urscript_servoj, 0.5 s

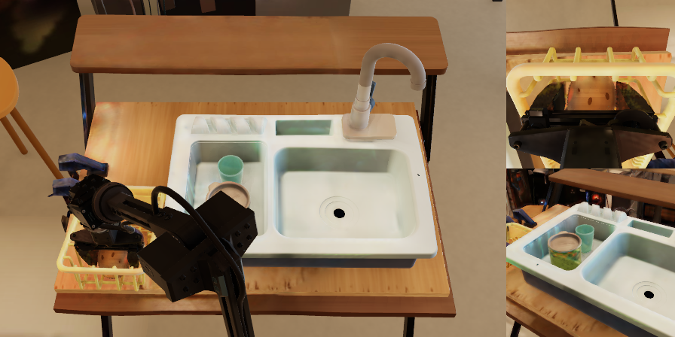R joints 42 9 24 -2 57 48, 224 198 49, -1 -1 -100, 8 100 -1, 51. Camera -229 -3 847, 60 -1 -80, -3 -100 -1
servoj([0.7401, 0.1653, 0.4178, -0.0302, 0.9931, 0.8303])
rq_move(2)

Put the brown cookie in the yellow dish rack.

servoj([0.6397, -0.0189, 0.2943, -0.0262, 1.2860, 0.7157])
